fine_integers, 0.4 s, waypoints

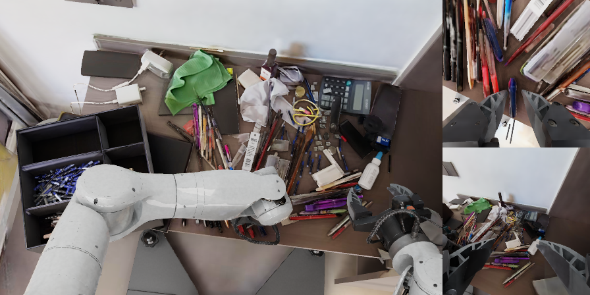R 353 -304 236, 78 23 -59, 27 -96 -2, 79. L 310 -86 14, 0 -1 -100, 51 -86 1, 26. Camera 104 -18 1148, 32 4 -95, 13 -99 0
35324,-30384,23578,-26550,-3504,-13524,7880,30995,-8595,1413,30218,8305,9,2600

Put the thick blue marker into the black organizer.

35324,-30384,23578,-26550,-3504,-13524,7880,30918,-8585,1364,30255,8305,33,0
